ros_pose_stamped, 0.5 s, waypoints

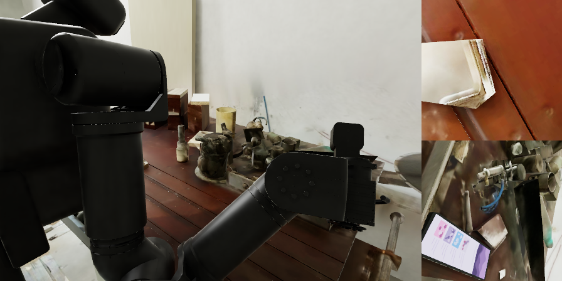R 380 -447 121, 75 30 -58, 38 -92 1, 95. L 260 245 50, 17 -11 -98, -50 -87 1, 85. Camera -168 -558 478, 70 60 -39, 65 -76 0
right_pose: {position: {x: 0.3803, y: -0.4474, z: 0.1213}, orientation: {x: -0.872, y: -0.175, z: -0.449, w: 0.083}}
right_gripper: {position: 0.0946}
left_pose: {position: {x: 0.2595, y: 0.2447, z: 0.0498}, orientation: {x: 0.961, y: -0.257, z: 0.098, w: 0.029}}
left_gripper: {position: 0.0849}

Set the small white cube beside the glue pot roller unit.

left_pose: {position: {x: 0.2620, y: 0.2452, z: 0.0518}, orientation: {x: 0.960, y: -0.258, z: 0.103, w: 0.027}}
left_gripper: {position: 0.0854}
